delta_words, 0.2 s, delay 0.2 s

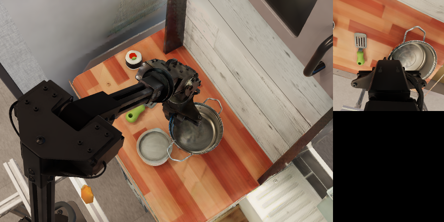R 17 768 289, -2 100 -2, 81 0 -58, 9. Camera 848, 0 93 36, 100 0 0

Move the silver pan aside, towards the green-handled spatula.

R left 14 down 6 away 19 tipaway 1 ccw 13 close 9
